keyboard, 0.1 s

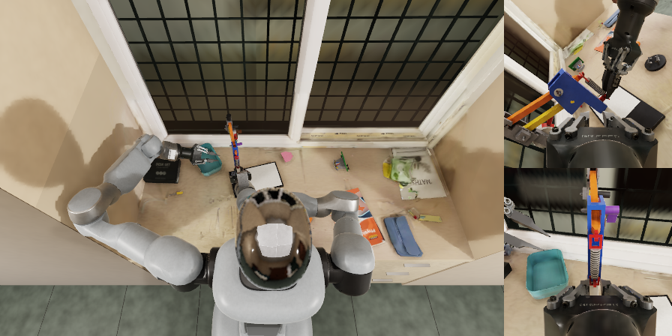R -86 1125 662, -18 53 83, 98 1 21, 16. L -174 1069 680, 85 50 15, -23 61 -76, 22. Camera 1309, -2 86 50, 100 2 0

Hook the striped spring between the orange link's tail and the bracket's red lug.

R> r1 x16
